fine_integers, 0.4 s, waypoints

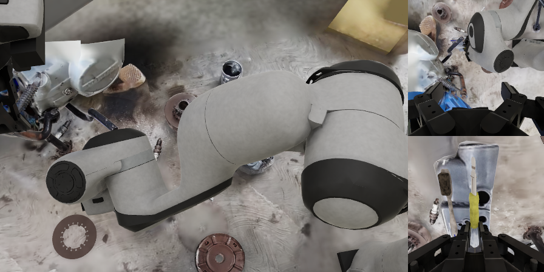R 347 263 83, 41 -9 -91, -2 99 -10, 11. L 299 304 521, 0 0 -100, -100 2 0, 85. Camera 0 104 1019, 37 -6 -93, -17 -99 0
34700,26279,8322,-526,27213,-1372,1145,29891,30377,52067,22007,-22365,50,8495

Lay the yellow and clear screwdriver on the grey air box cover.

34472,26055,8374,-524,27214,-1380,2161,29891,30377,52066,22010,-22370,62,8493
